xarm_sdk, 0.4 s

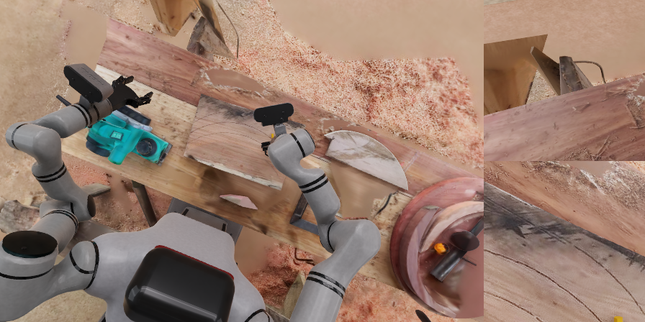R 343 -110 49, 0 0 -100, 57 -82 0, 7. L 335 320 123, 55 -16 -82, -29 -96 -1, 64. Camera 322 -4 920, -8 -4 -100, 39 -92 0
right.set_servo_cartesian([343.3, -110.0, 49.4, -179.9, -0.1, 34.7])
right.set_gripper_position(86)
left.set_servo_cartesian([334.7, 320.4, 123.5, -179.4, -35.0, -17.0])
left.set_gripper_position(850)

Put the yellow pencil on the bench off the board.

right.set_servo_cartesian([341.2, -121.0, 70.9, -180.0, -0.1, 34.7])
right.set_gripper_position(22)
